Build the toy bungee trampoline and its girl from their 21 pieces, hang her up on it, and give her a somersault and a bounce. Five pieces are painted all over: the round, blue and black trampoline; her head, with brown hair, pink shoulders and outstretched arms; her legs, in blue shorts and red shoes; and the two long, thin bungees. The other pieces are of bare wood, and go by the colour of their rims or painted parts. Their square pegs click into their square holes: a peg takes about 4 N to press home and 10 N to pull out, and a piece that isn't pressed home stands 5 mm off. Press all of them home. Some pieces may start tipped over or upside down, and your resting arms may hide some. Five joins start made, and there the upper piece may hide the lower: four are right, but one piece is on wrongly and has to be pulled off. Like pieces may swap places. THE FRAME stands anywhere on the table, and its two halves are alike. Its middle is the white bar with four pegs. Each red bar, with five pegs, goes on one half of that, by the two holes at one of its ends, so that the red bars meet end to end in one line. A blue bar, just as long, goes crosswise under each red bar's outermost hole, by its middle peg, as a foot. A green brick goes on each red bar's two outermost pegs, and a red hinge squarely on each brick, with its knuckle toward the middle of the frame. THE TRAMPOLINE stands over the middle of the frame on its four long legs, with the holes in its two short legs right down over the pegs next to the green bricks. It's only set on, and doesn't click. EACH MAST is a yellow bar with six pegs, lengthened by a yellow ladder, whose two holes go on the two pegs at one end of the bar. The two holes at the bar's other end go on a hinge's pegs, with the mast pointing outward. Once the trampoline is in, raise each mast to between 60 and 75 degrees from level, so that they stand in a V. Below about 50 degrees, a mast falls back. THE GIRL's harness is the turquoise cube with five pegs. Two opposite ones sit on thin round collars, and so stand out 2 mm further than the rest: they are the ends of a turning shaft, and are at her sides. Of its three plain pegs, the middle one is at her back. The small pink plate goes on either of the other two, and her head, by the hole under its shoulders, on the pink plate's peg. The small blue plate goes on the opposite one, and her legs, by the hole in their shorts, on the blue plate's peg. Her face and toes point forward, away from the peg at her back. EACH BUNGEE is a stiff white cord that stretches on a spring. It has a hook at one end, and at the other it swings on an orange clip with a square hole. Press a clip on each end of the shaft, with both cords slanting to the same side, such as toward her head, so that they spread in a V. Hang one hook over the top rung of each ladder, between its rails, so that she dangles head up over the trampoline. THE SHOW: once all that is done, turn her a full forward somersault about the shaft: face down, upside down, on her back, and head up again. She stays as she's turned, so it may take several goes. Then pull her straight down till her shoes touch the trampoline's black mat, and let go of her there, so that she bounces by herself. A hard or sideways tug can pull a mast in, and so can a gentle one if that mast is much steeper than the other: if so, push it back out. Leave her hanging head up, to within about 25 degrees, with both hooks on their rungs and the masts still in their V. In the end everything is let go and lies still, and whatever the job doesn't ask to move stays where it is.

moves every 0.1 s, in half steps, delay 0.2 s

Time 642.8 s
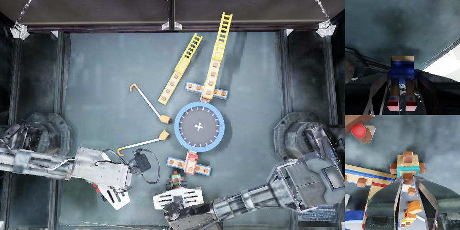C583 R500701217497596527401500488012 L443675219459589478452499587030

R500498500500500500488
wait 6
R511458495
R520416490
R545396476
R563394457495498506490
R579424453495496504490
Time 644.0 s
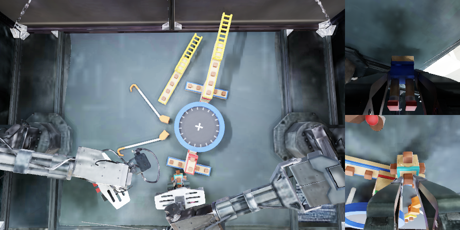C583 R503696218499596528401502490012 L443675220459588478451499587030

R582450458496496502490
R578468468
R577482472
R583490474
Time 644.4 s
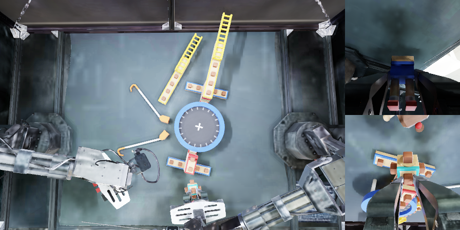C583 R515684212498596526401501489012 L443675220458588478451499587030

R580496474
R577512479
R576526484
R573530489
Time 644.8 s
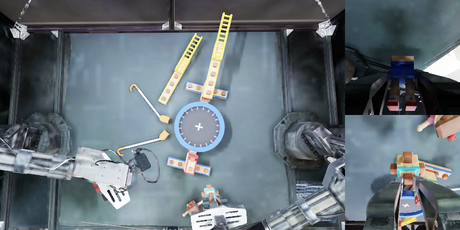C583 R529684208498596527401501489012 L443675220458588478451499587030

R557540490
R539546491
R526544494502498501490
R521538495
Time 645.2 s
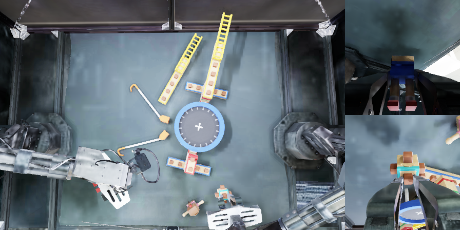C583 R540690207497596526401500488012 L443675220458588478451499587030

R519534494
R516528495
R512528497
R507526497
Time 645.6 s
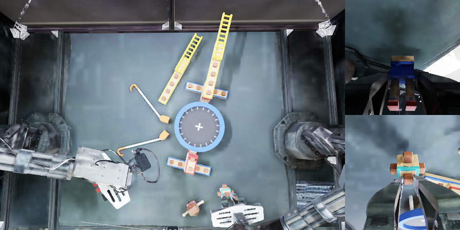C583 R543695206496596526401499488012 L443675220458588478451499587030

R505524496
R505522496
R507524497
R507522497
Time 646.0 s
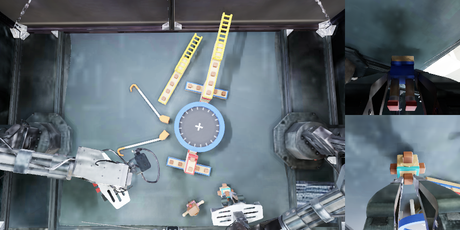C583 R543698206496596526401499488012 L443675220458588478451499587030

R507516497
R507512497
R504510498
R505510496
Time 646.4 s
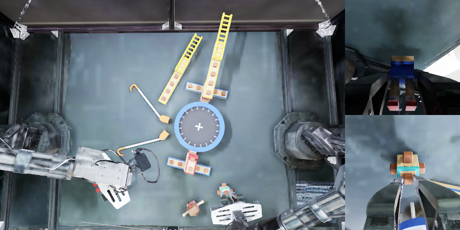C583 R543700206496596526401499488012 L443675220458588478451499587030

R507508497
R507508497
R507508497
R505506496
R505506496
R505506496
R505506496
R505506496
R505506496
R504506498
R504506498
R504504498
R504504498
R504504498
R504504498
R504504498
R503504500
R503504500
hold
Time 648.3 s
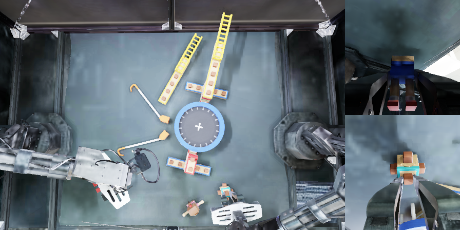C583 R544701206496596527401500488012 L443675220458588478451499587030

hold
hold
R502502501500500500515
R500500500500500500515
R500500500500500500512
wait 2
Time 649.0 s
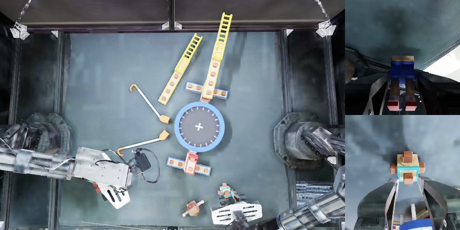C583 R544701206496596527401500488025 L443675220458588478451499587030

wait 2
R500472493
R501446486
R503436485495514506500
R503436490489528515500
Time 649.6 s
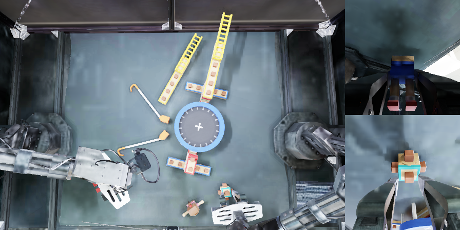C583 R544700206498596528401501488026 L443675220458588478451499587030

R504452495487536518500
R504466498487538518500
R507478500487538518500
R509484501485538517500
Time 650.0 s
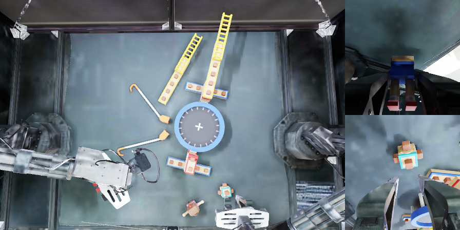C583 R545692205495597525400493505026 L443675220458588478451499587030

R509486501485536517500
R507488500487536515500
R506490502487538515506
R507492500485538514506
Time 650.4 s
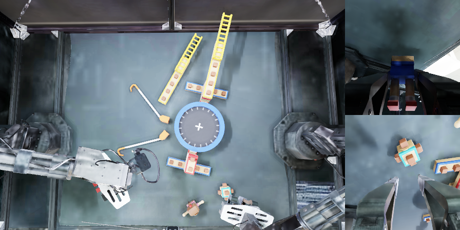C583 R547690205491598520406485530026 L443675220458588478451499587030

R507492500485538514505
R507494500485538514500
R506496499483538513500
R507498500483538513500
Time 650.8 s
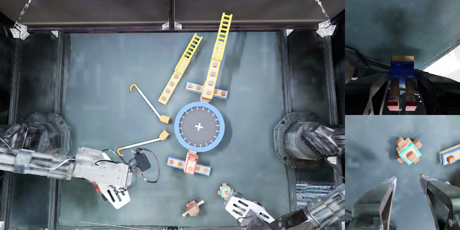C583 R549690206487598515418481554033 L443675220458588478451499587030

R506498499483538513505
R506498499483538513505
R504500501483538510505
R504502501483536510500
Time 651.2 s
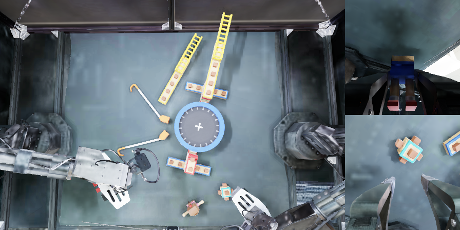C583 R550691206484598511433481572035 L443675220458588478451499587030

R504504501483538510500
R503506502483538510500
R502508501481538509500
R502510501481538509500
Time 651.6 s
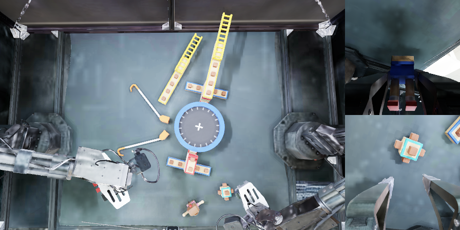C583 R551692207481598506454486588040 L443675220458588478451499587030

R499510502485530507500
R497512500489520505500
R494512501492516504500
R493512503492516504500
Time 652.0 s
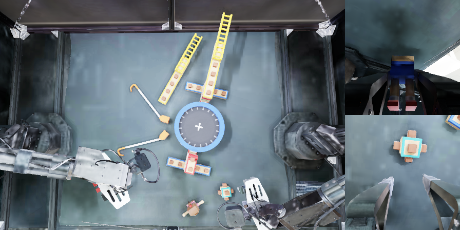C583 R553694206477597500477494597040 L443675220458588478451499587030

R493514503492516504500
R492510504495512504500
R495506504499506502500
R494504505
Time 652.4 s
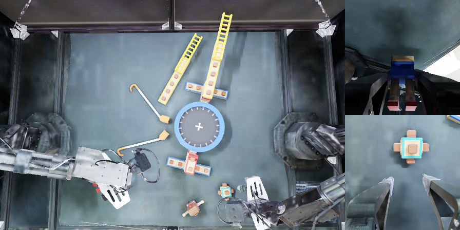C583 R553697206475597498486499599040 L443675220458588478451499587030

R494502505
R495502504
R493500503
R495502504
R495502504
R495502504
R495502504
R495502504
R495500504
R496500502
